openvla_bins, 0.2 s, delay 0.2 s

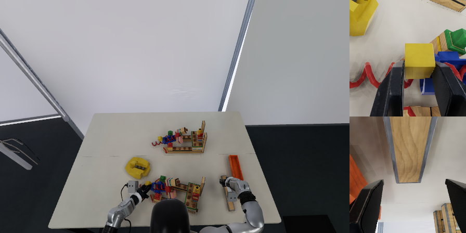R 294 371 981, -4 23 97, -100 2 -4, 56. L -145 375 926, 46 -26 85, 84 -18 -51, 24. Camera 1015, 0 -67 -74

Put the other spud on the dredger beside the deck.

128 130 135 128 128 128 173 128 128 128 128 128 128 28
